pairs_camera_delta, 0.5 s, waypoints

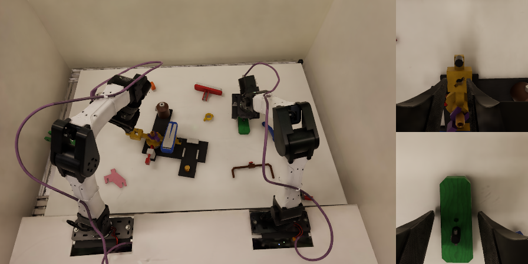R 195 -70 1109, 1 1 100, 100 0 -1, 59. L -265 -20 964, -48 34 81, 20 -85 48, 27. Camera 945, -1 -51 -86

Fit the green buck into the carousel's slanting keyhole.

R: position x=+0 y=-8 z=+6 rotation rx=+1.2 ry=-0.3 rz=-0.4 grip=-1 | L: position x=+0 y=+0 z=+0 grip=+1
